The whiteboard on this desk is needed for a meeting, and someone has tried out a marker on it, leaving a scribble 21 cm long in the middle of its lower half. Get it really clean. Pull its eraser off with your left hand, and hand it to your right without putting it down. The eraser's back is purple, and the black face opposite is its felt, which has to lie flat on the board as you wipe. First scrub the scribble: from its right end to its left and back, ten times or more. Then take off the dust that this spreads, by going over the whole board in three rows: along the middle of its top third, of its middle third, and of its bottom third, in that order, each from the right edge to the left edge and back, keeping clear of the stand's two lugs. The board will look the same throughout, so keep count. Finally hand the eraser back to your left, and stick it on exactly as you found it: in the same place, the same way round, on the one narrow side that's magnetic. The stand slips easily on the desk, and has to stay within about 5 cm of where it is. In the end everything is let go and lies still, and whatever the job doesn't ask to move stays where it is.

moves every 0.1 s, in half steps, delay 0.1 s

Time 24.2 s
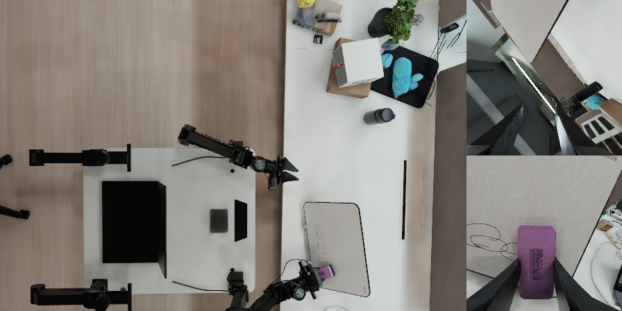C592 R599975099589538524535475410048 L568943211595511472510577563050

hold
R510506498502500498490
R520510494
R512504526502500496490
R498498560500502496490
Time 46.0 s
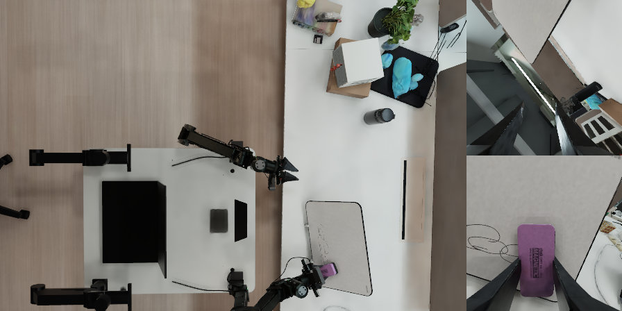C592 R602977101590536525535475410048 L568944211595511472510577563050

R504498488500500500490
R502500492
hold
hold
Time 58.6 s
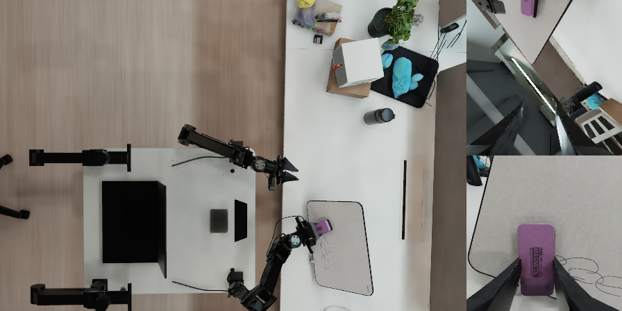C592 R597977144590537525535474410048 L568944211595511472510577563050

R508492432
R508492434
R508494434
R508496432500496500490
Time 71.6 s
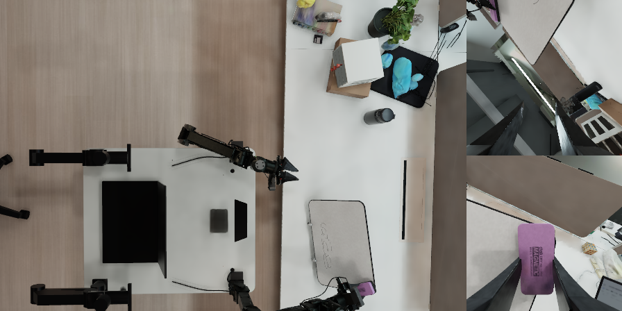C592 R633945088590537525535476409048 L568944211595511472510577563050

R494496498
R488492498
R468506496494496498490
R452524496490492498490
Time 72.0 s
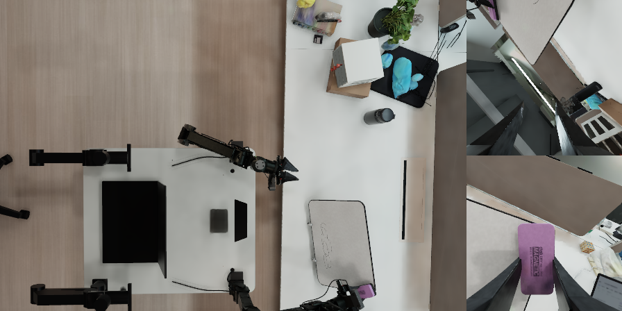C592 R632945088589537525535475410048 L568944211595511472510577563050

R450538496486488498490
R454538496484488494490
R462536496486488494490
R472530498488490494490
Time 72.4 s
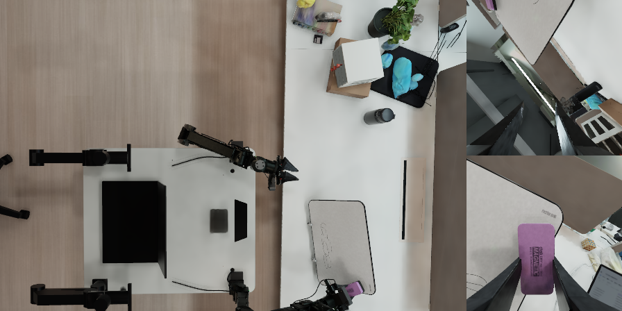C592 R622953087588540528541469415048 L568944211595511472510577563050

R478524498490492494490
R486512500494496496490
R490508498496496496490
R490512498496496496490
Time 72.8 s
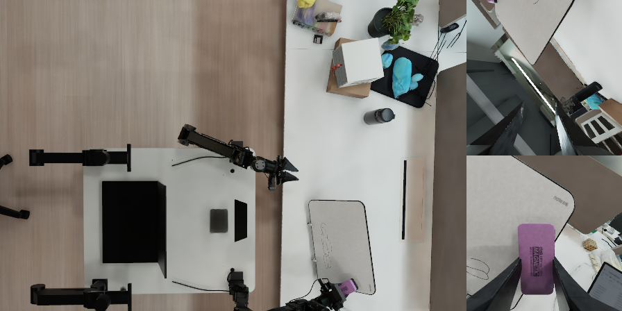C592 R618957087587540530545463419048 L568944211595511472510577563050

R490516498494496498490
R492512500496498498490
R492510500496498496490
R492512500
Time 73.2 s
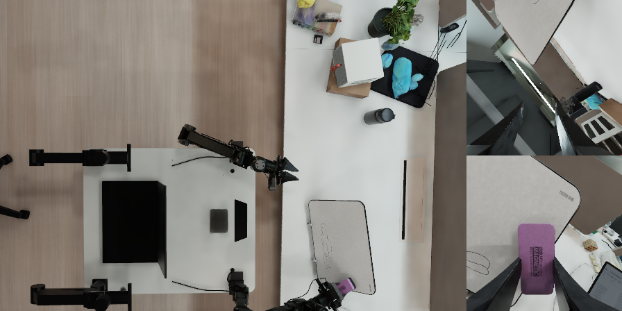C592 R617960087586540531546461420048 L568944211595511472510577563050

R492510498496496498490
R494506498
R496504500
hold
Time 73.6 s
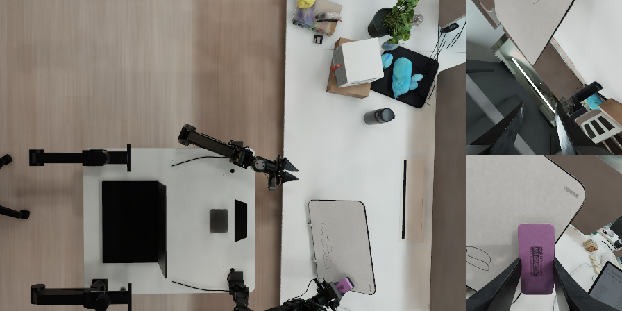C592 R616962086586540531547460422048 L568944211595511472510577563050

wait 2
R510506502
R522512506
R514508534500502498490
R502498560500504498490
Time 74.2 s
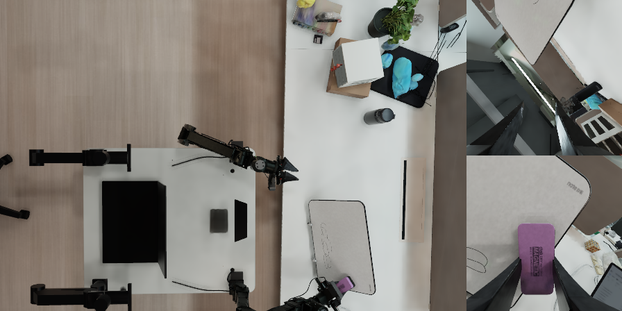C592 R618964087586540531547459422048 L568944211595511472510577563050

R492500576500506500490
R490502572
R490500568
R492500566
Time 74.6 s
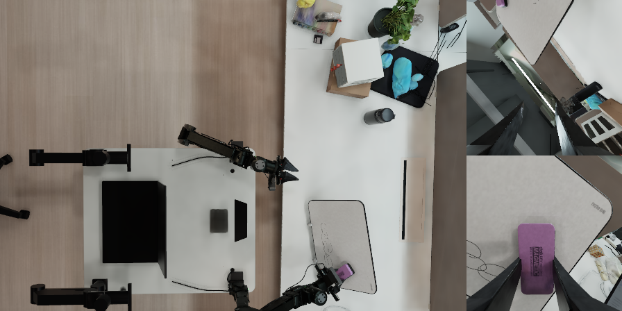C592 R616964104587540530547457423048 L568944211595511472510577563050

R494500566
R496498566
R496498568
R494500570
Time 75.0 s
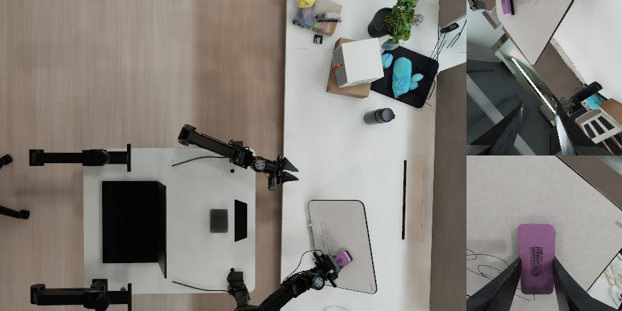C592 R614964119587540530546457423048 L568944211595511472510577563050

R494500570
R492502570
R492504568502502502490
R492504568
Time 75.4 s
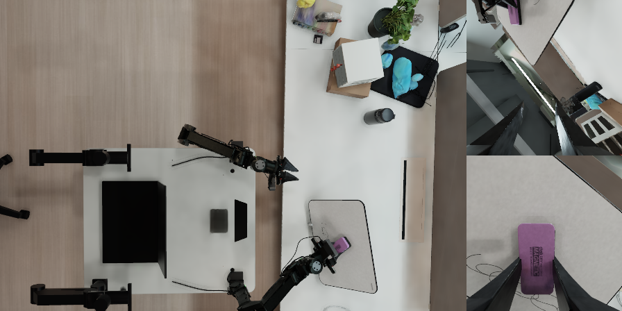C592 R613963133587539530546457423048 L568944211595511472510577563050

R492504568
R492506570
R492504570
R492506568
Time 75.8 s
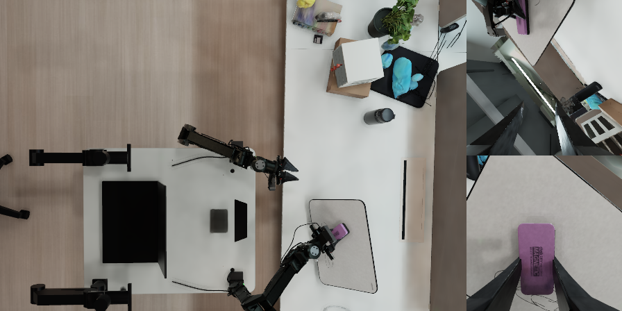C592 R611963146587539531547457423048 L568944211595511472510577563050

R492506568
R492506568
R490506568
R492504568
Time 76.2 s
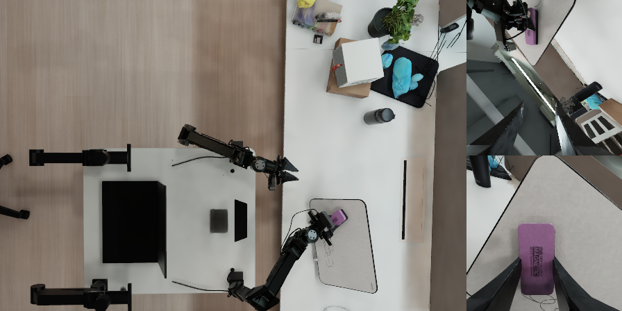C592 R610964161587539531547457423048 L568944211595511472510577563050

R492502568500502502490
R492502566
R498500506500500500490
R504500448
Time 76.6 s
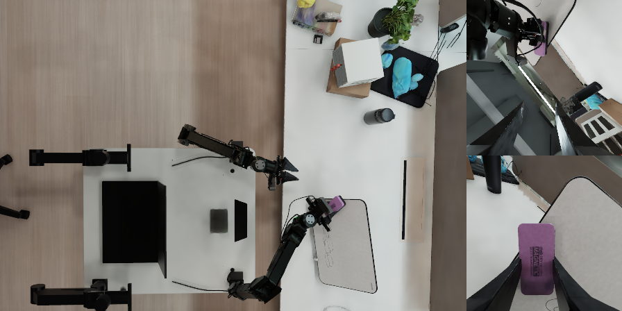C592 R607965174586540532549457424048 L568944211595511472510577563050

R514492418
R516486418
R510490424
R510494426
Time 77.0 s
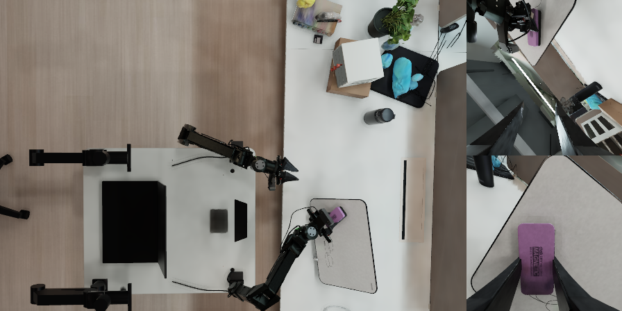C592 R609965160586541531548458423048 L568944211595511472510577563050

R510492428
R510492428
R510492428502498498490
R510494428
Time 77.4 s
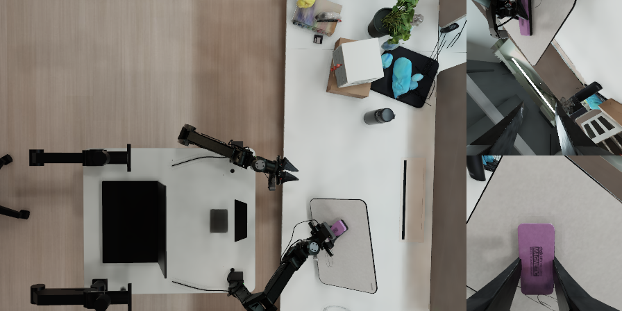C592 R611965144586541532549458423048 L568944211595511472510577563050

R510492426
R508494428
R508494428
R508496428
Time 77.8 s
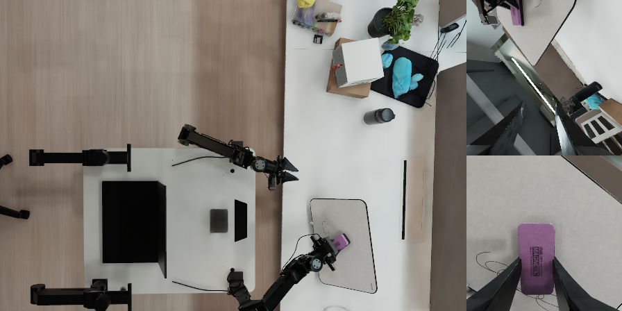C592 R613965131586540532549459423048 L568944211595511472510577563050

R510494428
R508494428
R508496428
R508496430
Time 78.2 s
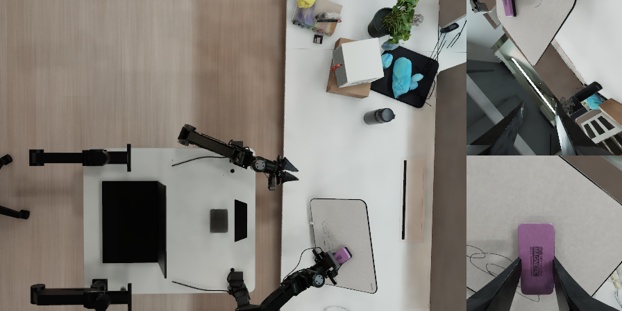C592 R615964114586540532548459422048 L568944211595511472510577563050

R508498430
R508498428
R508498430
R508498430
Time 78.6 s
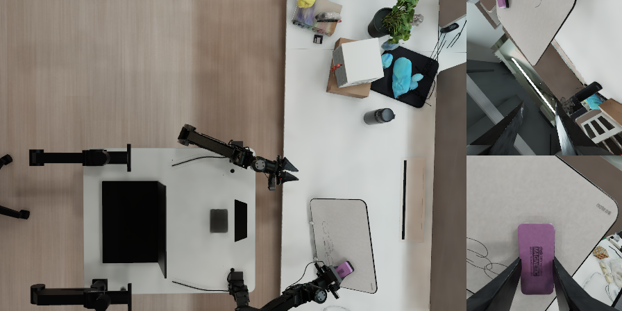C592 R617964101586539532548459422048 L568944211595511472510577563050

R510500430
R514498430
R510500458498500500490
R504502486
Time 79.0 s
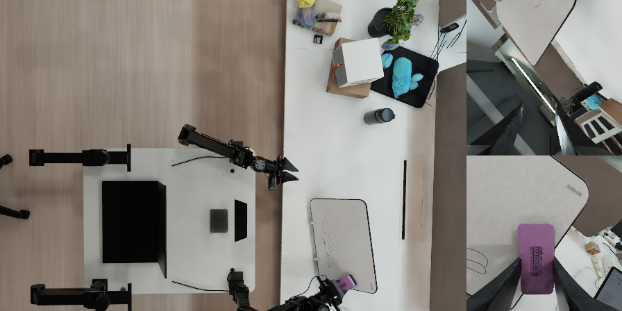C592 R619963087587539532547459422048 L568944211595511472510577563050

R494498498
R488492498
R474504498488490500490
R464518496476482498490
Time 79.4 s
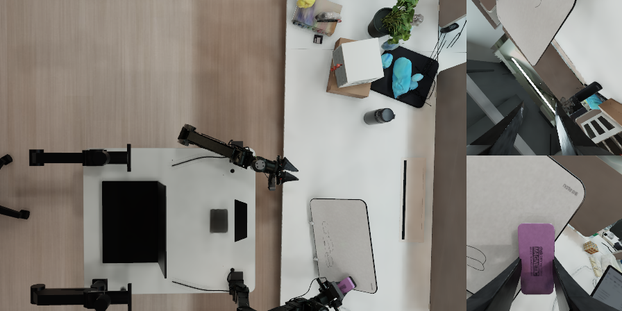C592 R618963086586539532548457423048 L568944211595511472510577563050

R460532498468476498490
R462534500464472496490
R466534500464470496490
R466536498464472496490
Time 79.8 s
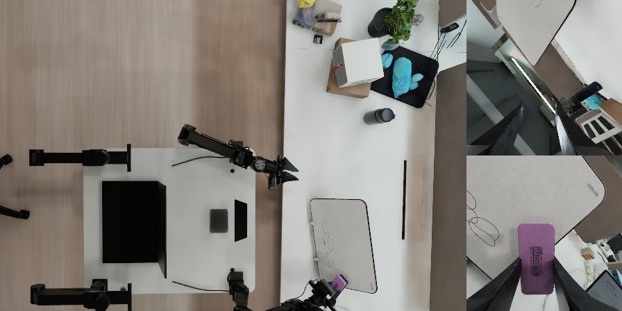C592 R611967086582544537557443441048 L568944211595511472510577563050

R470536500468474498490
R476534500472476498490
R482528500478480498490
R488520502488488500490
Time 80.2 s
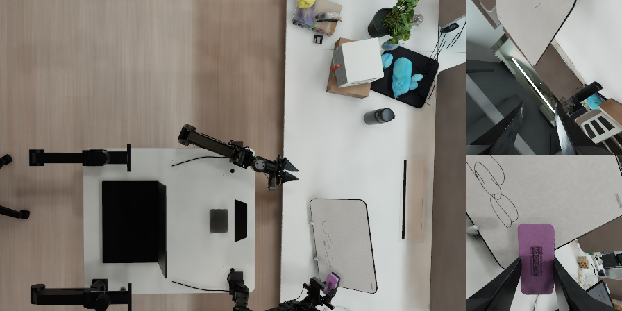C592 R607973085577550541563431465048 L568944211595511472510577563050

R490518502490490500490
R490520502490492500490
R488522500488490502490
R490520500488490502490
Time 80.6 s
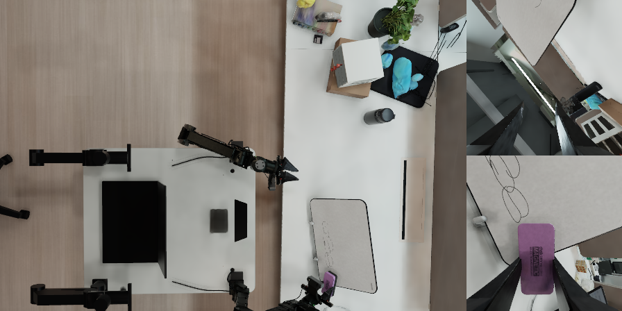C592 R605976085575552541564428473048 L568944211595511472510577563050

R490520500490490502490
R490520500490492500490
R492514500494494502490
R496508500
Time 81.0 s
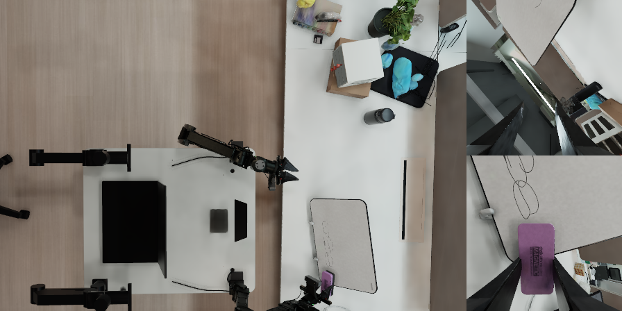C592 R604978085573554542565426481048 L568944211595511472510577563050

R498504500
R498504502
R498504502
R498504502
hold
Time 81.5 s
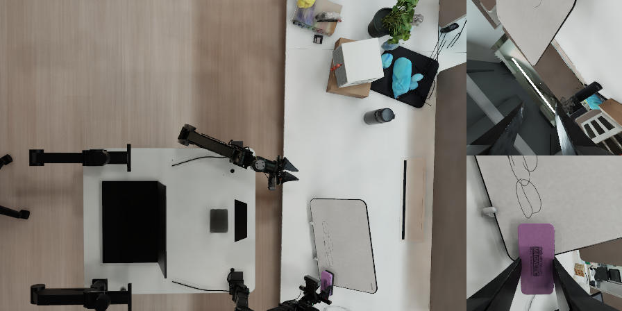C592 R604979085572555542566427482048 L568944211595511472510577563050

hold
hold
hold
R510504506 L500500500500500500510
R518510512 L500500500500500500510
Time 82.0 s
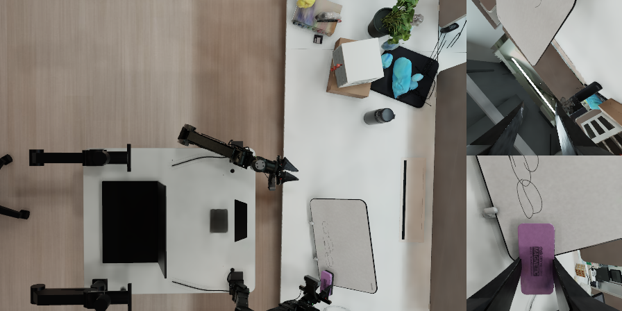C592 R604979085572555542566427482048 L568944211595511472510577563052

R512506538500504498490 L502500500500500500506
R502498558500506498490
R496496572502506498490
R494498570500508498490
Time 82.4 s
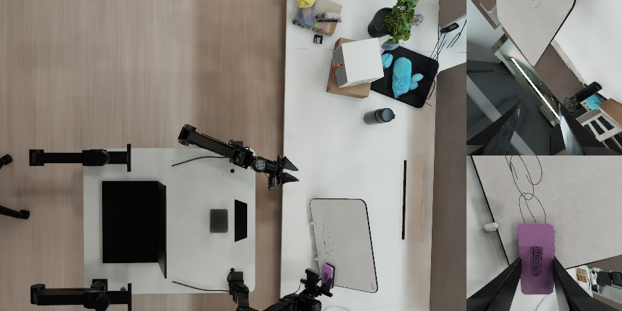C592 R605980096572555542566427482048 L568944211595511472509577563060

R494498568500508498490
R494498564500506500490
R494498564
R496498566
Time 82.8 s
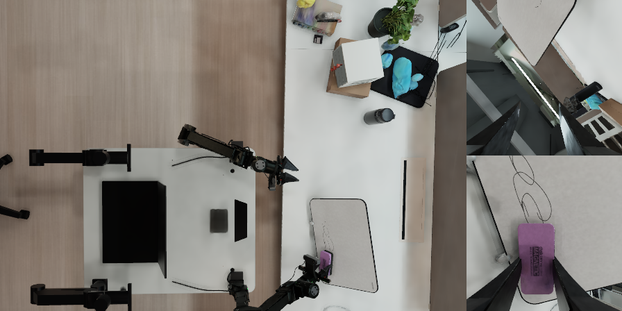C592 R603980109572556542566427482048 L568943211595511472510577563060

R498496566500506498490
R498496566500506496490
R496496568
R496496568
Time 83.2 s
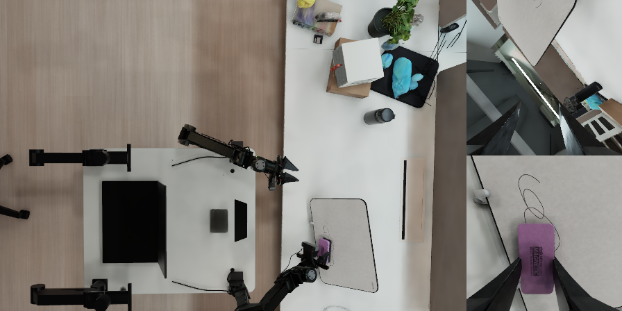C592 R601980123572556541566427483048 L568943211595511472510577563060

R496496568
R496496568
R496498568
R496498566
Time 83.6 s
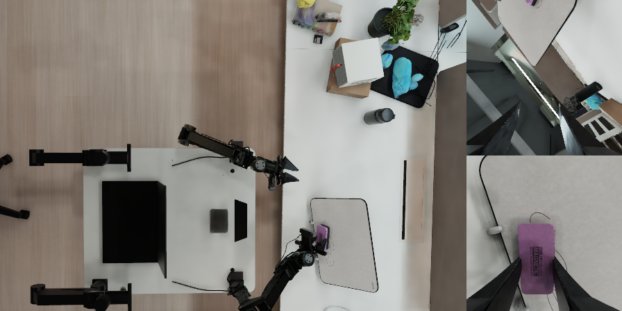C592 R599981140572555542566427483048 L568943211595511472510577563060

R494498566500504500490
R494500566
R494500566
R494500566
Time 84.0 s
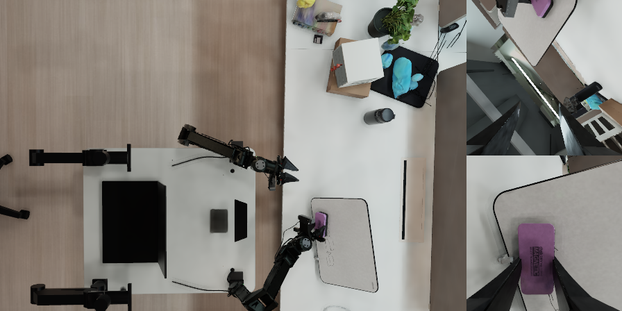C592 R598981153572555542566427484048 L568943211595511472510577563060

R494500566
R494498566
R494496566502502500490
R494496566
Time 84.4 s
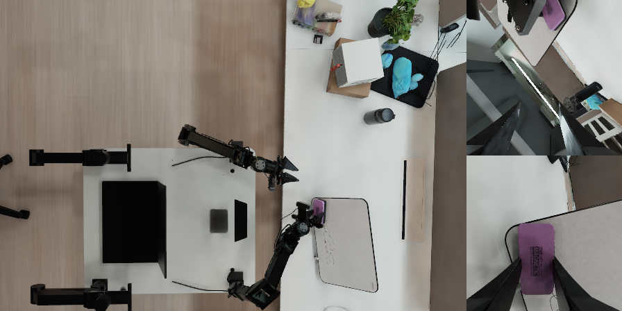C592 R596981170571556542566427484048 L568943211595511472510577563060

R502496506
R506496450500502498490
R514492418
R516484422504500494490
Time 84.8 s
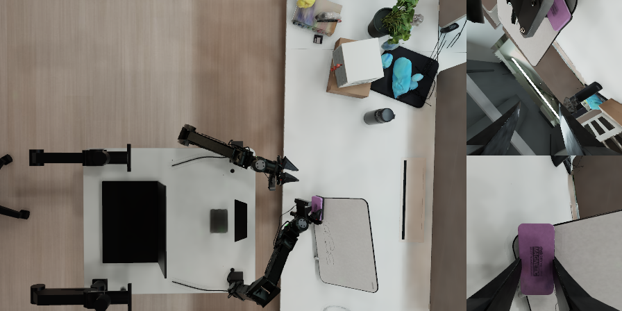C592 R595982167570557542568428485048 L568943211595511472510577563060

R514486426502500494490
R512488428
R512490426
R512490426
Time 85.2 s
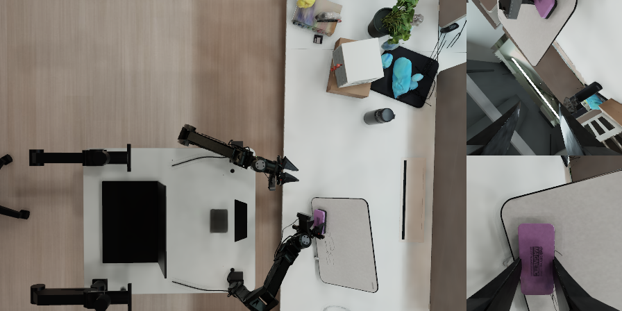C592 R597982152571556543567428484048 L568943211595511472510577563060

R512490428
R512490428
R510492428
R510492428
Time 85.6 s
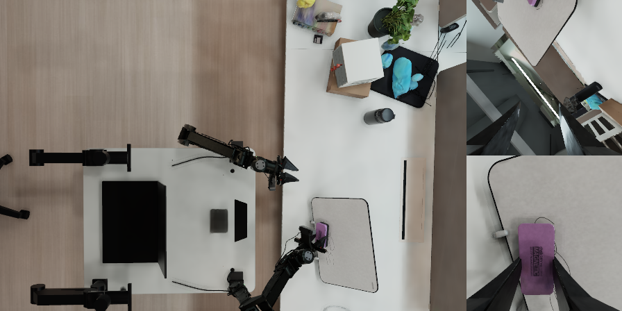C592 R599981136571556542567428483048 L568943211595511472510577563060

R510492428500498496490 L502502482500506500500
R510492428 L504504464498512500500
R510494428 L506506456498512500500
R508496428 L508506458498510500500
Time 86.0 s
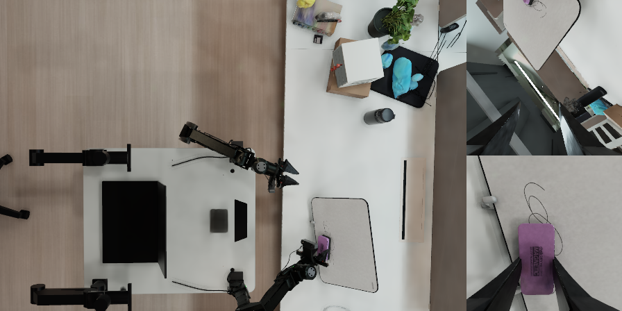C592 R601981123571555543567427483048 L569944206593511466513577562060

R508496426 L510504458498512500500
R506498428 L510502458498512500500
R506500428 L508502456496512500500
R504500428 L506502454496514500500
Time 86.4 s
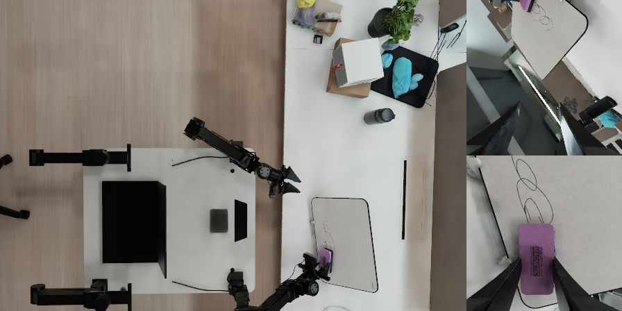C592 R604980106572555543566427482048 L571946196590512457519577561060

R504500430 L506502456496514500500
R508500430 L506502454496514500500
R512498430 L506502452496514500500
R514498430 L508500454496514498500
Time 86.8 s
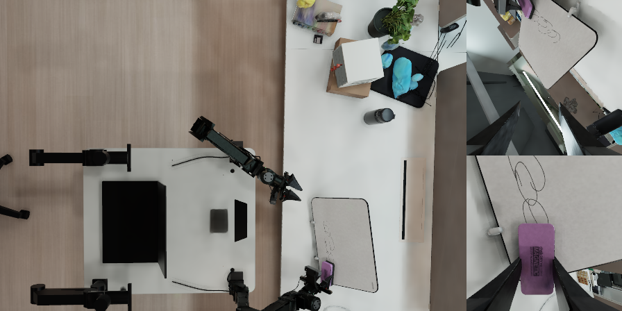C592 R606980092572554543566427482048 L572948187585513449523577559060

R508500456498500500490 L510498446496518498500
R502500482 L510496434496522498500
R478482502510506508490 L508494430496522498500
R454462508520512516490 L508494434496522498500
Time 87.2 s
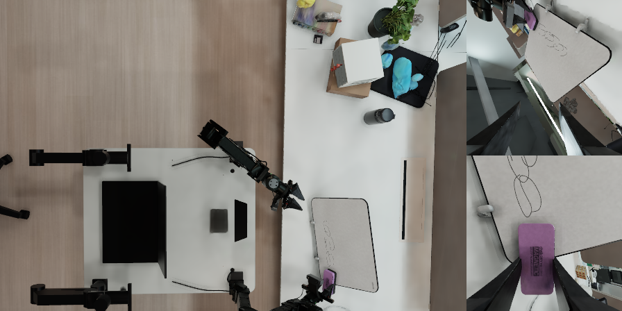C592 R606979086572555543567428480048 L574950176578514439530578555060

R460468508518512516490 L506492458496514498500
R458478520520512520490 L506494456496514498500
R452474532524514522490 L510498444496518498500
R464476526518512516490 L506498456498514498500
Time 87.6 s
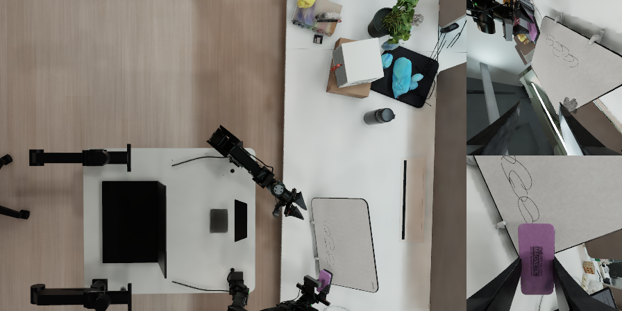C592 R598971090570556545571438467048 L576951166571513431535579551060

R468482532520514520490 L506494456496516498500
R464480542522518524490 L508496446498518500500
R474478534518514516490 L504498458498514500500
R476480534518516516490 L506498456498514498500
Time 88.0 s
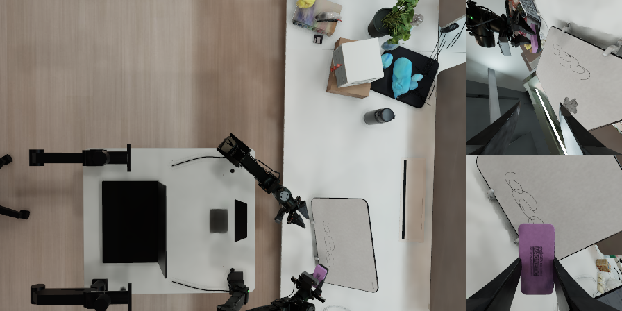C592 R592967097566558547575450456048 L578951158564513425539579547060

R474478546522518520490 L510502446498518498500
R480480538518514516490 L506500456498516500500
R484482536518516516490 L506498460498514500500
R482484538518516516490 L508498456498514500500
